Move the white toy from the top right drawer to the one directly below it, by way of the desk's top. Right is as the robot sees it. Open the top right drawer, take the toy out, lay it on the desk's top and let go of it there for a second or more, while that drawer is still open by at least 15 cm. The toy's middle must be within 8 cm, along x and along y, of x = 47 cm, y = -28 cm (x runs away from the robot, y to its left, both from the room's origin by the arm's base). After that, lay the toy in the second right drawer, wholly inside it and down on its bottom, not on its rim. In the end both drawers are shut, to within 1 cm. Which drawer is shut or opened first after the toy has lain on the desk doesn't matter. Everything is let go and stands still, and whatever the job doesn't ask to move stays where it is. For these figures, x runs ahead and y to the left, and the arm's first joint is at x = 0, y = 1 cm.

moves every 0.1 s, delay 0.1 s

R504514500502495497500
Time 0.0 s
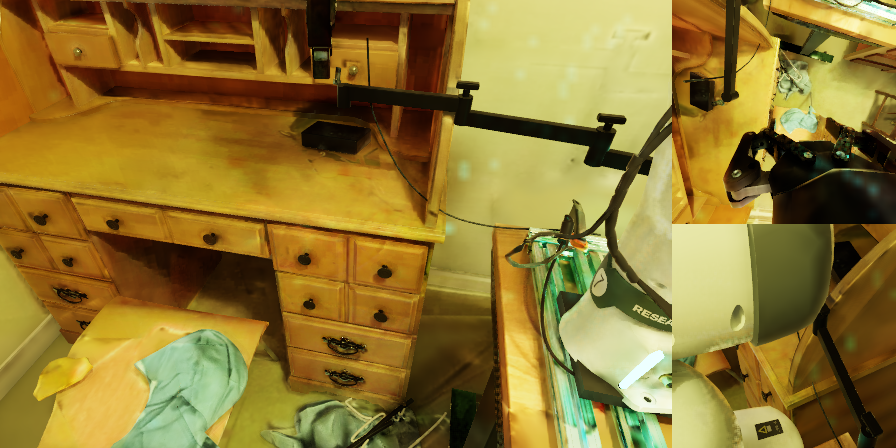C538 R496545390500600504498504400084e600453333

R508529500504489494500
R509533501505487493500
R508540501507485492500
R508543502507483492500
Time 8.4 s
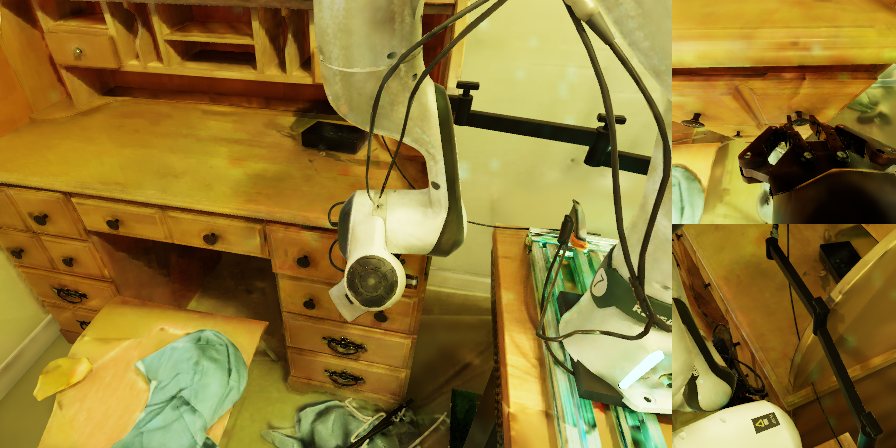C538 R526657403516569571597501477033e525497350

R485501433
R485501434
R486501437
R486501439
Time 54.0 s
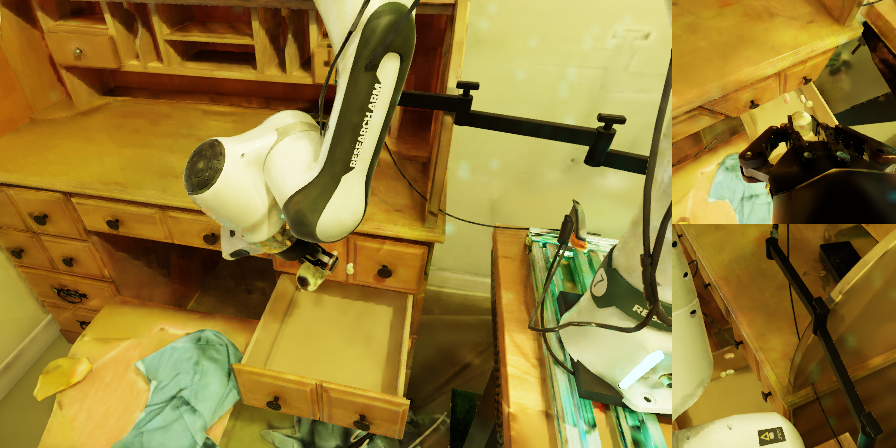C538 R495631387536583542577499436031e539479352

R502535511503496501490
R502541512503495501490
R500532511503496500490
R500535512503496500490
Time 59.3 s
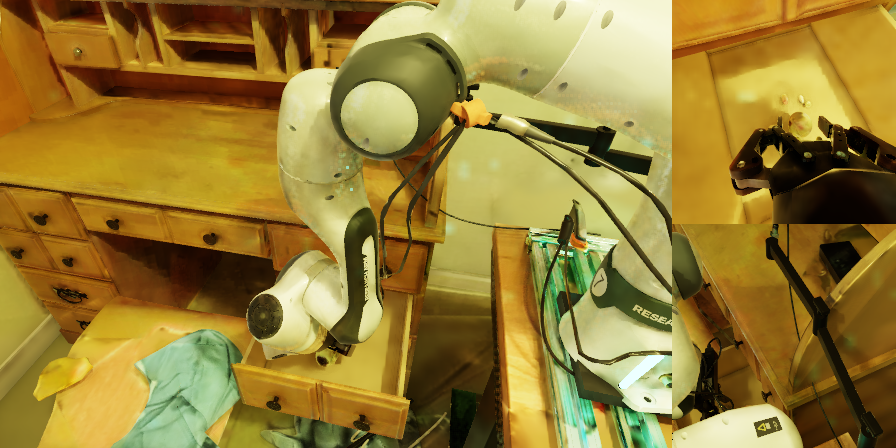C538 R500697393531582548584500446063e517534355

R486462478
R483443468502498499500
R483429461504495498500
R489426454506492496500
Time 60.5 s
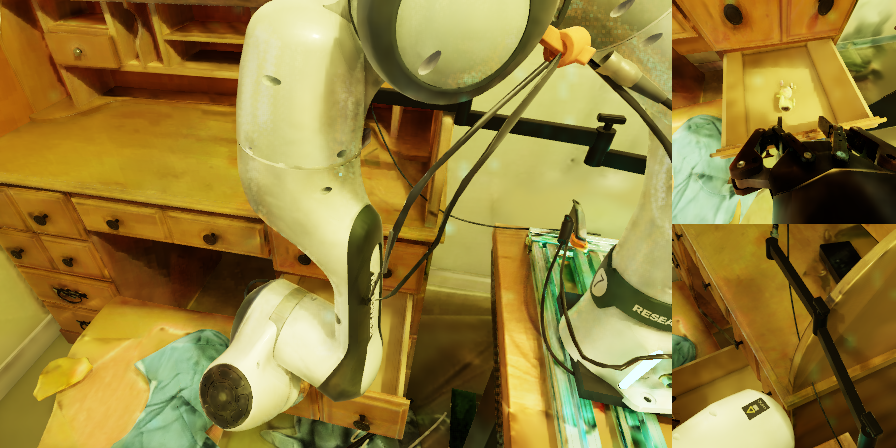C538 R492672361524576561592502461063e517512331

R495494470505496498500
R493503470506495498500
R492514470507493497500
R492521470507493497500
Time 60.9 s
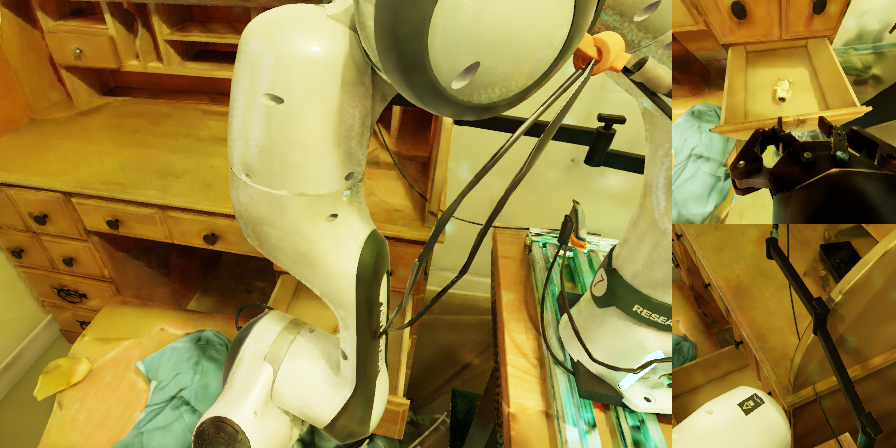C538 R492671350522573565594502467063e517513323

R494533480507493497500
R495542493508493497500
R495547504507493497500
R496538523506495498500
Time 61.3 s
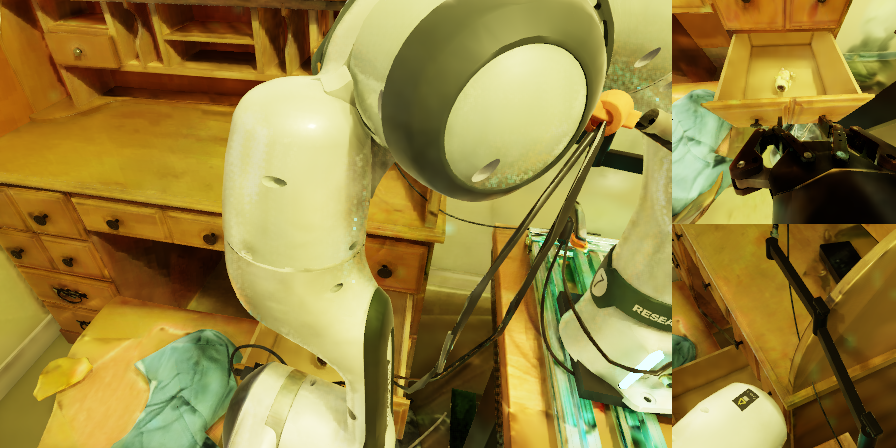C538 R492678343519569570596500474063e516521317

R497526538505496499500
R494513534503497500500
R495505537
R497502538
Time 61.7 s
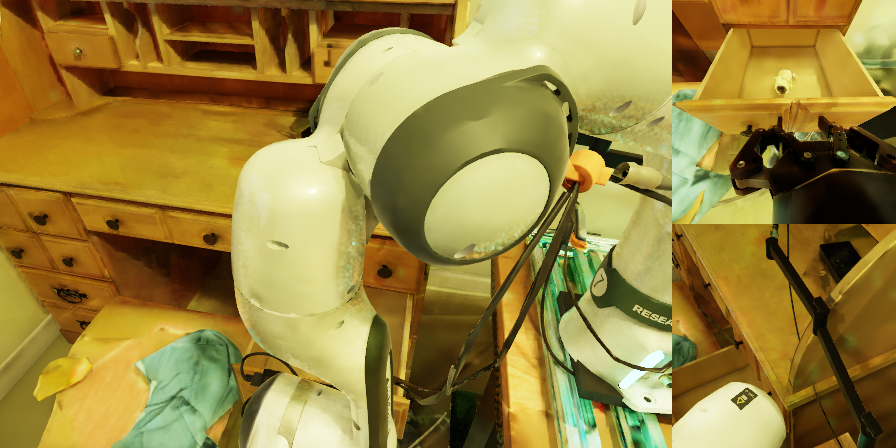C538 R494687351518565574597499477063e515531316

R502500549
R507498558
R510497563
R511496563
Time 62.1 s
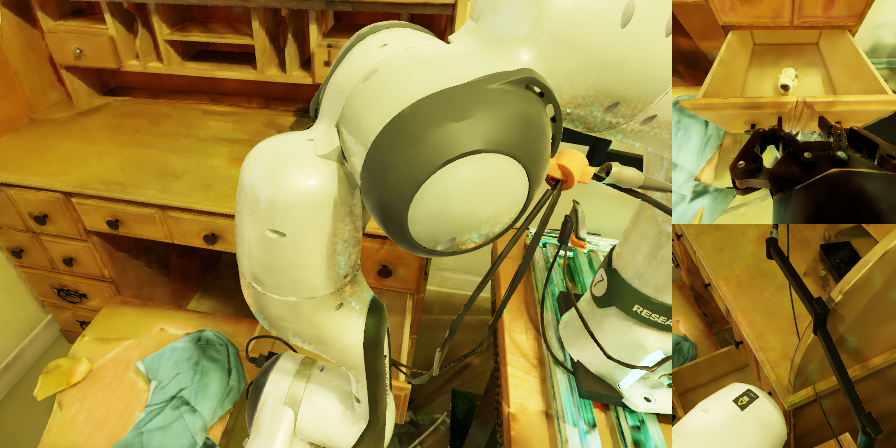C538 R494688360517565574597500477063e514532319

R508495548
R508495545
R508495545
R509495550
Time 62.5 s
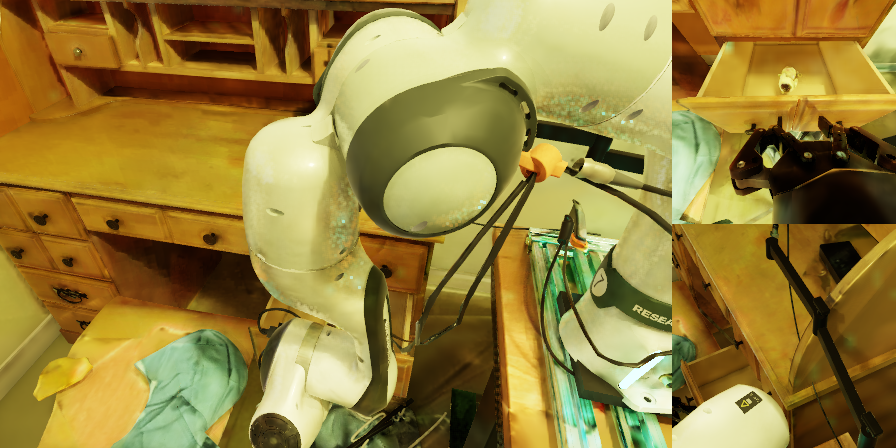C538 R497688374517565574597500477063e514531325

R508495541
R509495545
R509495548
R510495553
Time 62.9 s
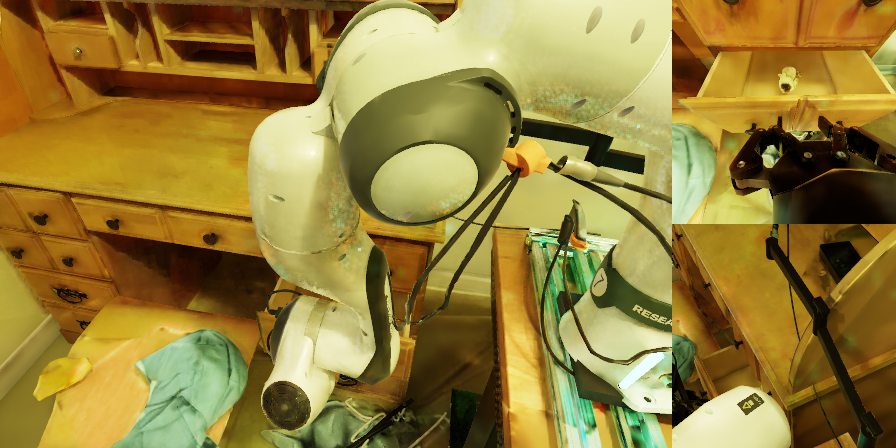C538 R499688384517566573597500477063e513531329

R508495545
R509495548
R510496550
R511496552
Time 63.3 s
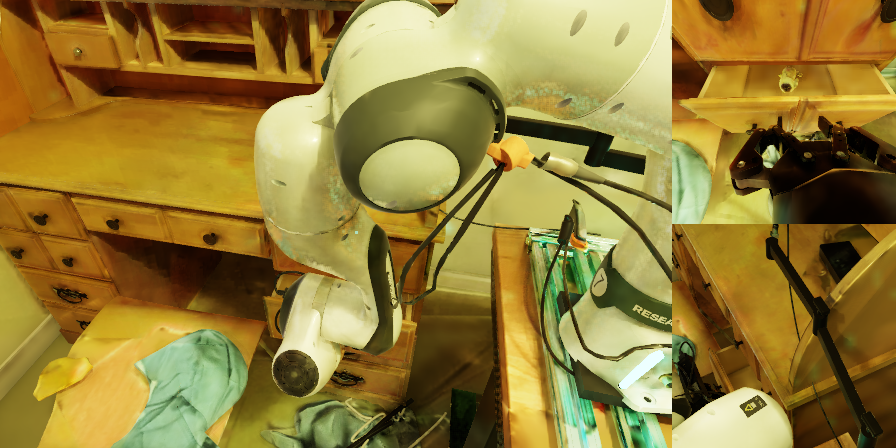C538 R502687395517566573597500477063e513531333

R509497545
R508497542
R507498538
R506500534
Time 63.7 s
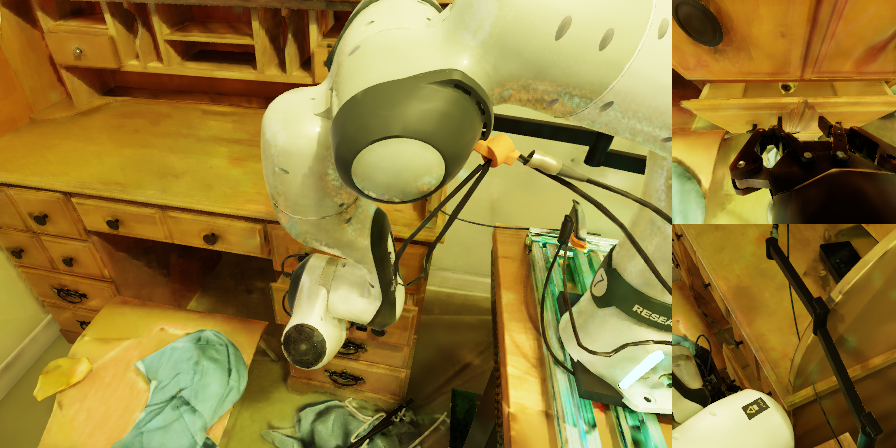C538 R504686405517566573597500477063e514532337

R505501530
R504501528
R504501526
R504501525
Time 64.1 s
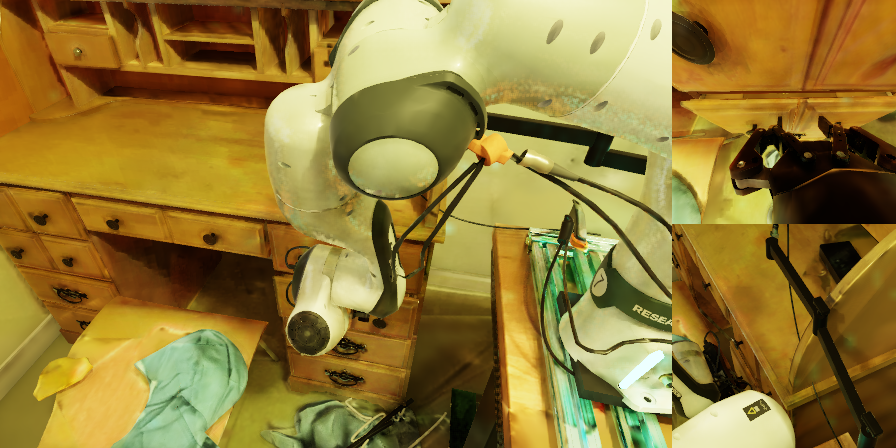C538 R505686410517566573597500477063e514532340

R503501524
R503501524
R503501524
R503501523
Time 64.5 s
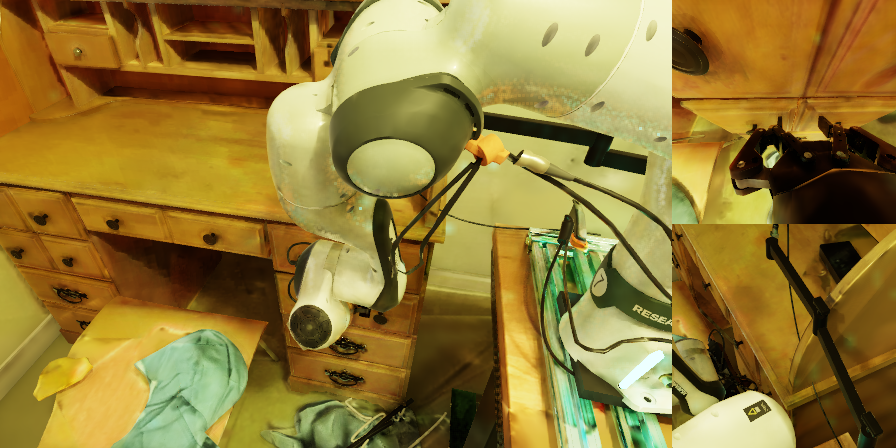C538 R506686413517566573597500477063e514532341

R502501520
R502502518
R502501517
R502501517
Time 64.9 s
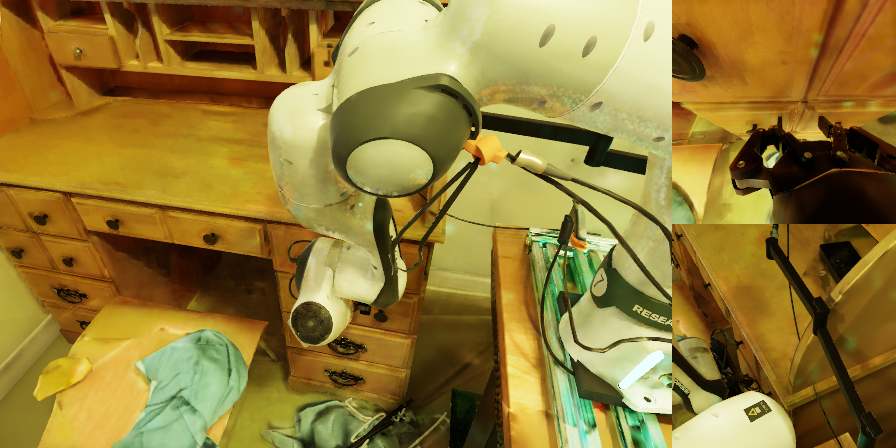C538 R506686415517566573597500477063e514533342

R502501517
R502501517
R502501517
R502501517
R499497503502499500510
R496493489502499500510
R493489476502499500508
R493488472
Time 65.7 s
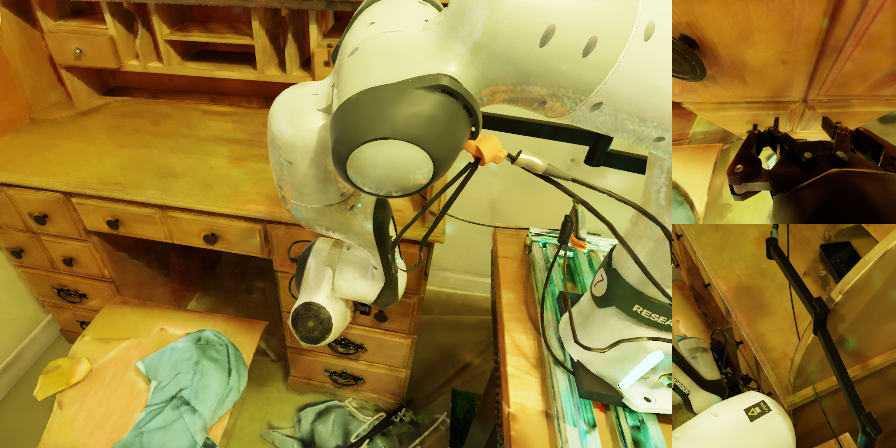C538 R506685414517566573597500477073e514532341

R494486468501500499511
R496485471501500499510
R498485475501501499507
R500486479
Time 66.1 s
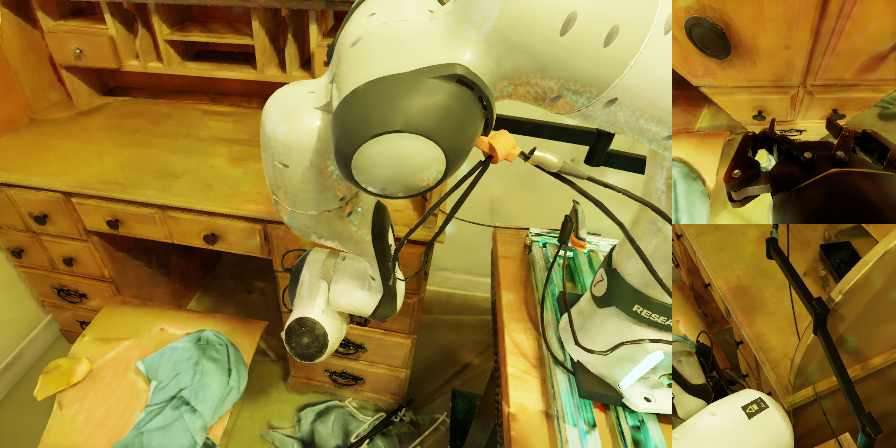C538 R503684405515566574598501479084e514530337

R501487482
R501489485
R501489487
R501490488
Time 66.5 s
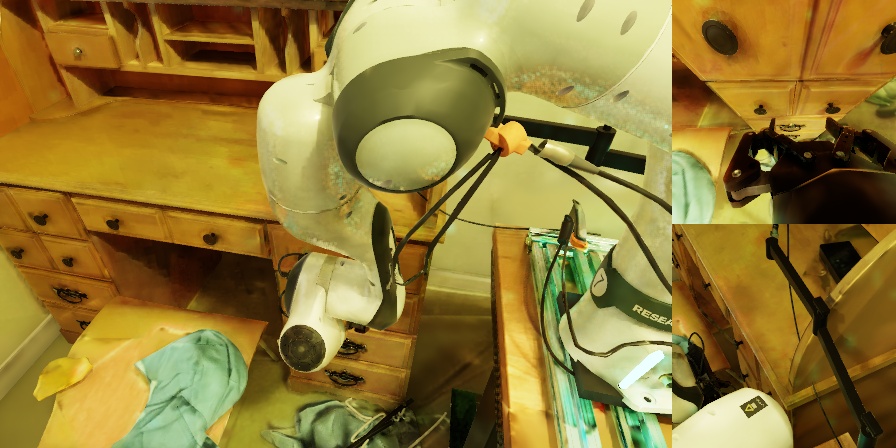C538 R502682400516566573598501478084e514527334

R501490489
R501490489
R501491491
R501492493
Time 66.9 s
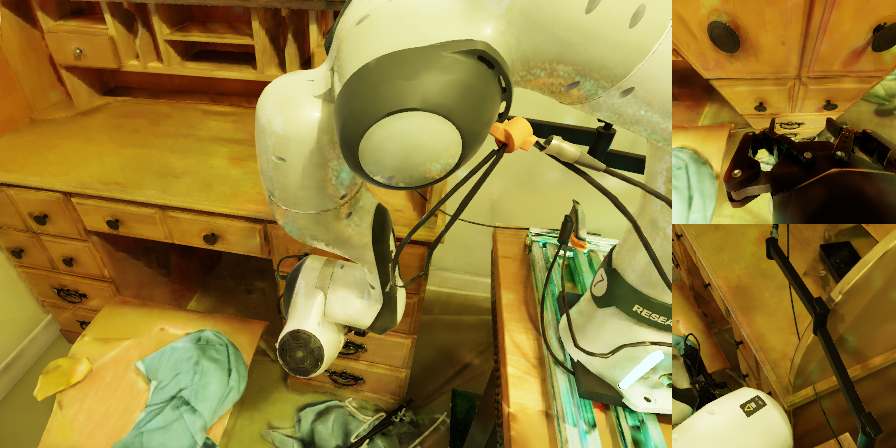C538 R502681398516566573598501478084e514526333

R501492495
R501493497
R501494498
R501496499
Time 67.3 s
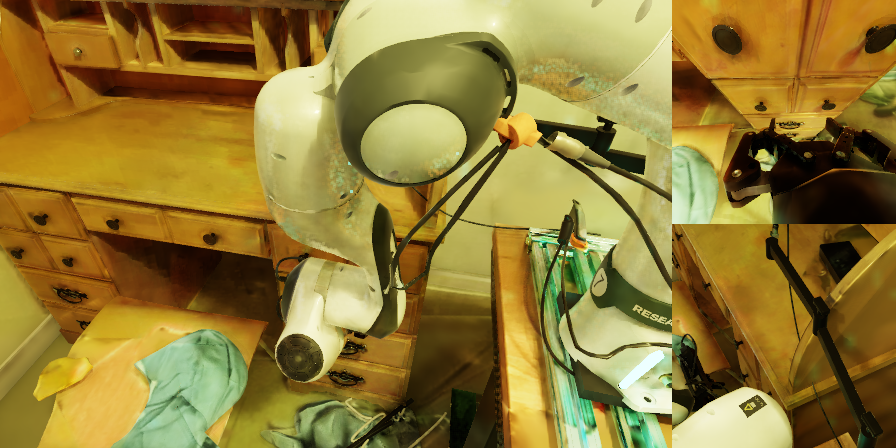C538 R502680396516565574598501478084e514525333

R501498500
hold
R501501501
R500502501
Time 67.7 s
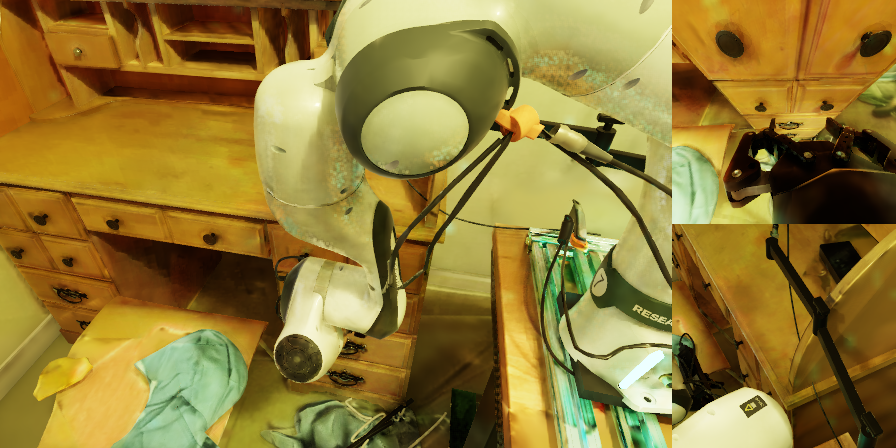C538 R502679396517565574597501478084e514524333

hold
hold
R498501500
R498501500
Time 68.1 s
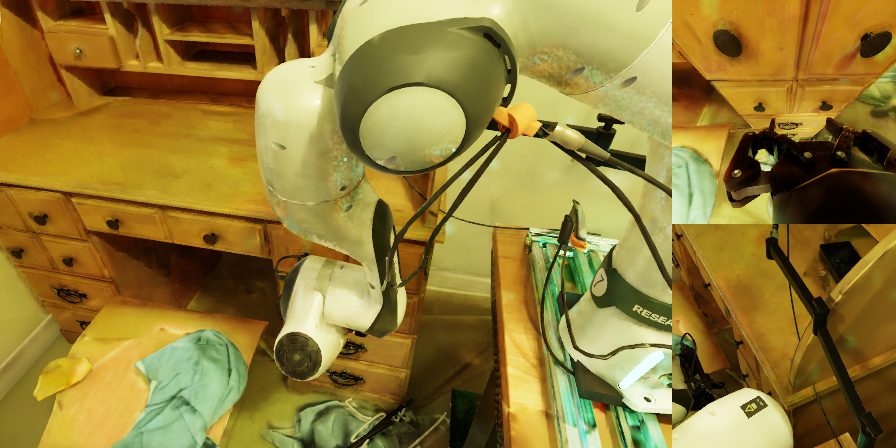C538 R503679396517565574597500477084e514523334

hold
hold
hold
hold
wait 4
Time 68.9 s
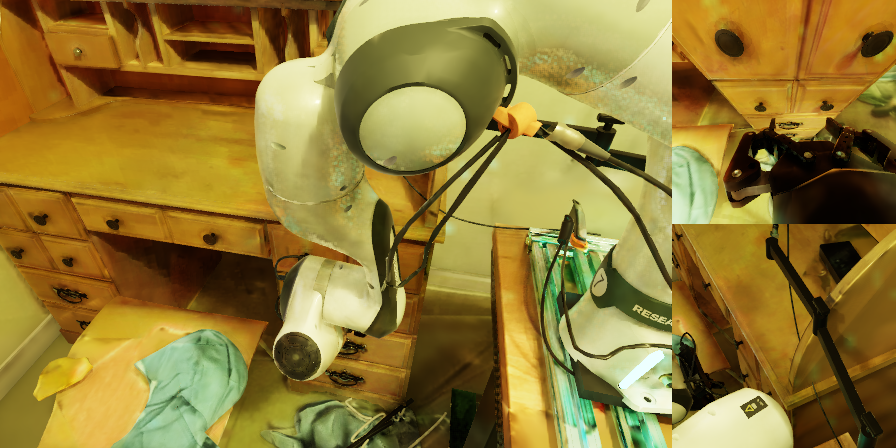C538 R502679396517565574597500478084e514523334

hold
hold
hold
hold
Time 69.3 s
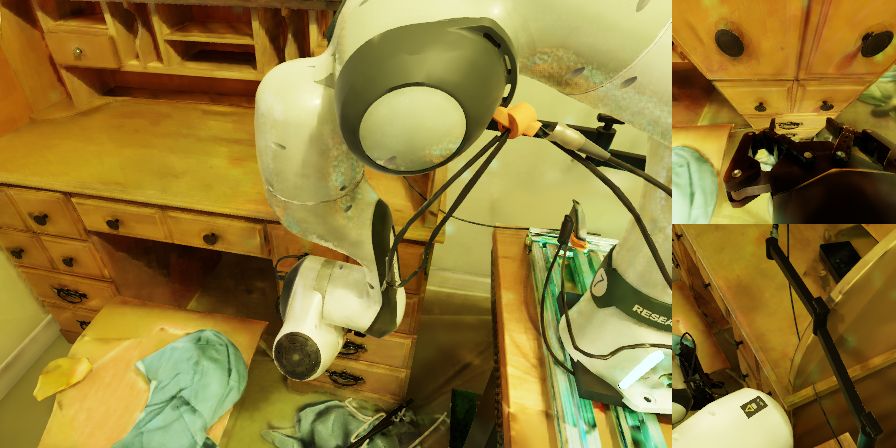C538 R502679396517565574597500478084e514523334

hold
hold
hold
hold
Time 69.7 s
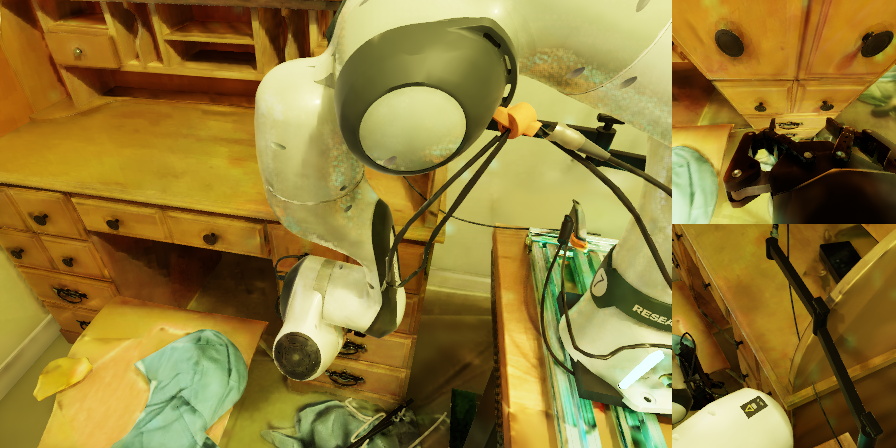C538 R502679396517565574597500478084e514523334

done
